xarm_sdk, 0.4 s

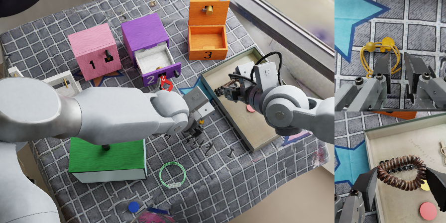R 550 -211 86, 62 9 -78, 13 -99 -1, 59. L 466 -94 11, 16 -38 -91, -92 -40 0, 20. Camera 109 68 987, 40 -7 -92, -17 -99 0
right.set_servo_cartesian([550.4, -211.2, 85.9, -179.1, -38.8, 6.7])
right.set_gripper_position(510)
left.set_servo_cartesian([465.8, -93.8, 11.4, 179.9, -24.5, -66.3])
left.set_gripper_position(170)

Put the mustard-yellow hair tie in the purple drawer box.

right.set_servo_cartesian([673.1, -193.3, 88.4, -179.5, -36.7, -2.6])
right.set_gripper_position(456)
left.set_servo_cartesian([464.6, -92.2, 5.4, 179.6, -24.0, -66.2])
left.set_gripper_position(0)
